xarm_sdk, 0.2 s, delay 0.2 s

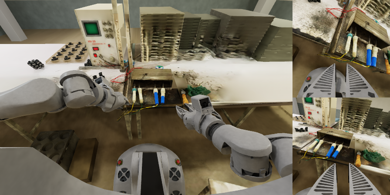R 173 -154 125, 87 13 -48, 23 -96 15, 35. L 223 139 90, 59 -20 -79, 23 -89 39, 30. Camera -225 23 544, 75 0 -67, -1 -100 0
right.set_servo_cartesian([172.6, -153.8, 124.9, 162.5, -59.6, 28.4])
right.set_gripper_position(248)
left.set_servo_cartesian([222.8, 138.6, 90.0, 153.4, -28.5, 27.7])
left.set_gripper_position(212)

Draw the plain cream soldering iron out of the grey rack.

right.set_servo_cartesian([180.3, -143.5, 119.6, 164.6, -61.2, 25.1])
left.set_servo_cartesian([258.8, 130.8, 107.6, 158.1, -31.4, 23.5])
left.set_gripper_position(221)
